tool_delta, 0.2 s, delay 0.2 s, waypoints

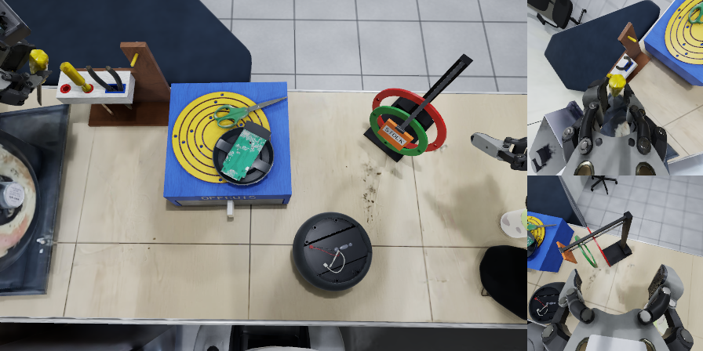R 388 457 212, -21 58 79, 97 0 25, 121. L -354 421 295, 22 71 67, 63 42 -65, 22. Camera 753, 0 96 28, 100 0 0

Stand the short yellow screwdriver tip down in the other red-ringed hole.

L479425513535509423478
